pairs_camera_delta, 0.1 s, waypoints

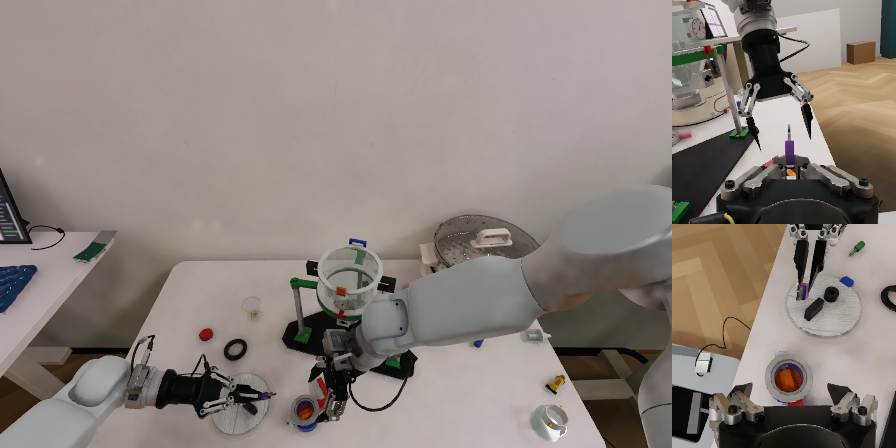R -50 388 693, -48 74 48, -22 -63 75, 85. L -161 360 660, 95 21 22, -1 75 -66, 9. Camera 833, -1 -76 -65

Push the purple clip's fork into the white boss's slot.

R: position x=+0 y=+0 z=+0 rotation rx=+0.1 ry=-0.1 rz=+0.0 grip=+1 | L: position x=+13 y=-1 z=+2 rotation rx=+3.6 ry=+3.5 rz=+8.0 grip=-9
